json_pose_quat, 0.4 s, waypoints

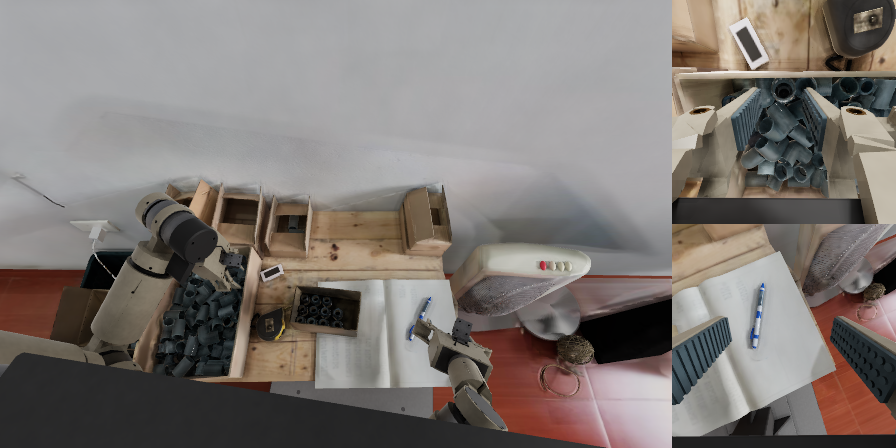R 318 -181 137, 45 -13 -88, -28 -96 0, 76. L 386 302 105, 1 -9 -100, -99 -10 0, 35. Base. Head 8 62. Camera 174 7 831, 46 9 -88, 14 -99 -3
{"right": {"position": [0.318, -0.181, 0.137], "rotation": [0.034, 0.960, -0.139, 0.240], "gripper": 0.076}, "left": {"position": [0.386, 0.302, 0.105], "rotation": [0.029, 0.742, -0.669, 0.034], "gripper": 0.035}, "base": [0.000, 0.000, 0.000], "head": [0.139, 1.081]}

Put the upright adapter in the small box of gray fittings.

{"right": {"rotation": [0.033, 0.960, -0.138, 0.241]}, "left": {"position": [0.386, 0.300, 0.077], "rotation": [0.030, 0.741, -0.670, 0.033], "gripper": 0.034}}
